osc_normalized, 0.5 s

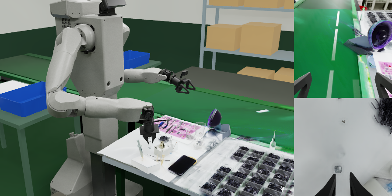R 476 -120 44, -10 26 -96, 78 63 9, 19. L 428 439 173, 94 0 -35, 0 -100 -2, 89. Camera 1367 -1445 880, -53 77 -34, 82 57 0

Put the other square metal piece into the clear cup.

[-0.009, -0.013, -0.037, 0.000, 0.000, 0.000, 0.58, 0.000, 0.000, 0.000, 0.000, 0.000, 0.000, -0.99]
